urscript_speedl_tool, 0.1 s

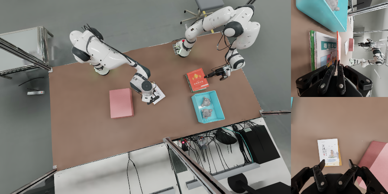R 33 969 215, 7 100 4, -83 8 -55, 85. L 676 1050 449, -89 37 -27, -35 -93 -10, 5. Camera 1167, 0 98 20, 100 0 0

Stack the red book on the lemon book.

speedl(in_tool([-0.004, 0.003, 0.003, -0.03, -0.03, 0.01]), a=5) # right
rq_move(0) # right
speedl(in_tool([0.004, -0.004, -0.001, 0.00, 0.00, 0.00]), a=5) # left
rq_move(255) # left
